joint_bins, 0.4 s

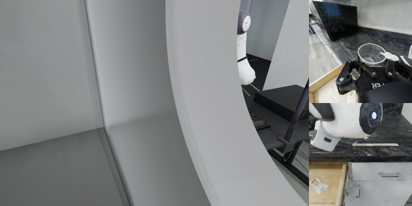R joints 9 14 10 -132 139 140 21, 593 289 129, 64 69 -33, 73 -68 -1, 77. Camera 842 876 685, -30 -82 -49, -94 35 0

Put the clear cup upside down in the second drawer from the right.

128 129 128 128 128 128 128 225
